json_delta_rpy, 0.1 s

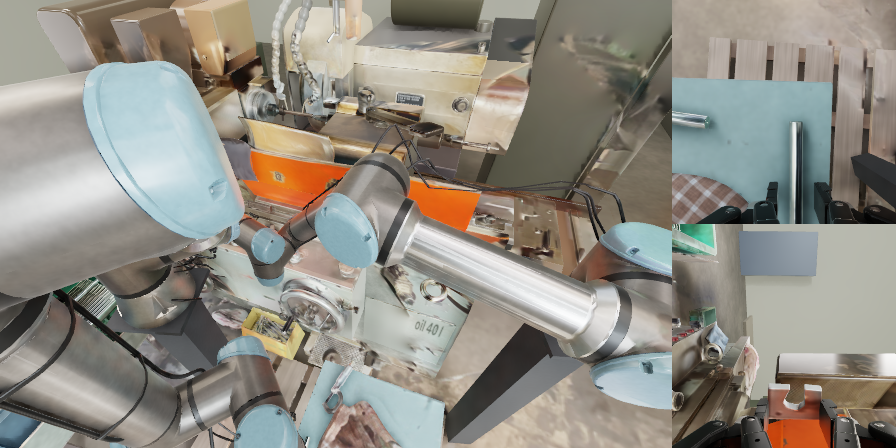R 288 467 340, 54 84 0, 0 0 100, 46. L -257 113 114, 1 0 -100, 24 97 0, 32. Camera -330 1 887, 70 8 -71, 8 -100 -4

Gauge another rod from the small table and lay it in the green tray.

{"right": {"grip": 0.06}, "left": {"position": {"x": 0.1, "y": -0.4, "z": 0.2}, "grip": 0.33}}
